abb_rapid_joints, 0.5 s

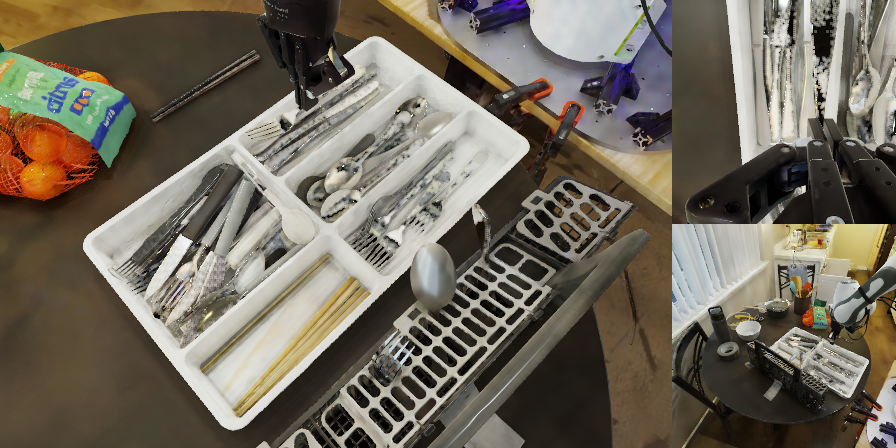R joints -29 4 14 -147 1 152 -16, 438 -117 118, 1 0 -100, -3 100 0, 6. Camera 668 192 536, -31 -34 -89, -75 66 0
MoveAbsJ [-29.4,4.0,14.5,-147.1,0.7,152.2,-16.2], vmax, fine, tool0;
g_MoveTo 6.2;

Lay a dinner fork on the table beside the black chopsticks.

MoveAbsJ [-35.1,19.8,7.9,-129.6,-3.4,149.1,-24.2], vmax, fine, tool0;
g_MoveTo 0.0;
